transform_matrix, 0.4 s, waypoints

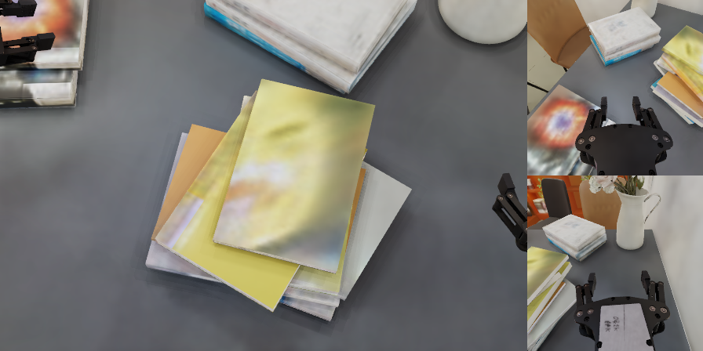R 444 -156 182, 83 49 -28, 50 -87 -2, 70. L 387 391 204, 70 -48 -54, -57 -82 -1, 39. Camera 120 3 801, 33 15 -93, 41 -91 0
right matrix: 0.249 0.501 0.829 0.444 0.124 -0.865 0.486 -0.156 0.960 -0.018 -0.278 0.182; gripper: 0.070
left matrix: 0.435 -0.570 0.697 0.387 -0.316 -0.821 -0.475 0.391 0.843 -0.014 -0.538 0.204; gripper: 0.039

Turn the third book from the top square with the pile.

right matrix: 0.237 0.532 0.813 0.424 0.132 -0.847 0.515 -0.149 0.963 -0.015 -0.271 0.165
left matrix: 0.393 -0.650 0.650 0.398 -0.361 -0.760 -0.541 0.371 0.845 -0.022 -0.534 0.191; gripper: 0.032
